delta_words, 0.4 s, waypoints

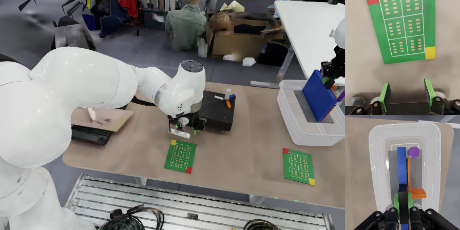R 603 552 655, 0 99 16, 100 1 -5, 16. L 63 736 549, 1 100 5, -97 0 24, 62. Camera 798, 0 76 65, 100 0 0

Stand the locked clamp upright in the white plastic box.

R down 75 away 5 tipaway 0 close 16 L left 1 up 1 away 1 tipaway 0 open 1
